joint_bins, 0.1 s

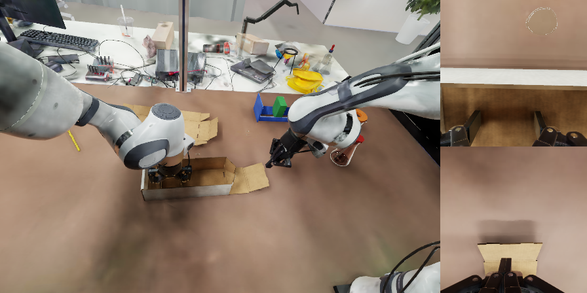R joints 16 9 6 -142 37 151 76, 434 -306 91, -5 31 -95, -100 -5 3, 1. L joints -46 38 -4 -108 6 146 -57, 405 50 9, -1 1 -100, 6 -100 -1, 70. Camera 3 2 717, 63 -16 -76, -9 -99 13

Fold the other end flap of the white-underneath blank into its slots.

124 133 128 129 141 128 111 6 128 128 128 128 128 128 128 204
